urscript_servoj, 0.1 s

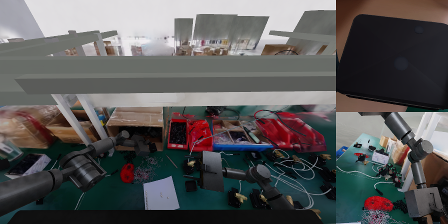R joints 105 -85 69 89 100 -61 80, 322 -89 271, 12 99 9, 94 -14 32, 74. L joints -133 -102 125 -18 -67 32 72, 586 123 31, 35 -62 -71, -87 -49 0, 68. Torso joints 53. Base. Camera 71 -2 781, 78 0 -62, 0 -100 0
servoj([1.8250, -1.4840, 1.1996, 1.5486, 1.7520, -1.0679, 1.4022]) # right
rq_move(25) # right
servoj([-2.3216, -1.7813, 2.1778, -0.3155, -1.1759, 0.5666, 1.2606]) # left
rq_move(42) # left
set_torso([0.053])
set_base([0.000, 0.000, 0.0000])

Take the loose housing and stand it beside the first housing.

servoj([1.8251, -1.4839, 1.1995, 1.5397, 1.7527, -1.0691, 1.3941]) # right
rq_move(24) # right
servoj([-2.3252, -1.7813, 2.1790, -0.3155, -1.1778, 0.5708, 1.2604]) # left
rq_move(100) # left
set_torso([0.055])
set_base([0.000, 0.000, -0.0002])
